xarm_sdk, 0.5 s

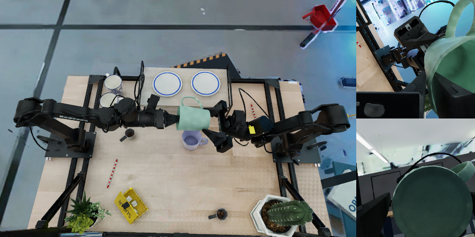R 11 -66 331, 7 89 46, 98 2 -19, 79. L 27 12 306, 7 -100 -6, -42 -8 90, 5. Camera -289 16 1026, 40 1 -92, 2 -100 0
right.set_servo_cartesian([11.3, -66.5, 331.1, -22.3, -60.5, -69.3])
right.set_gripper_position(840)
left.set_servo_cartesian([26.9, 12.1, 306.1, 93.6, -25.4, 2.7])
left.set_gripper_position(53)

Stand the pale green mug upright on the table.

right.set_gripper_position(850)
left.set_servo_cartesian([10.1, 20.5, 283.9, 104.8, -28.9, -5.2])
left.set_gripper_position(0)
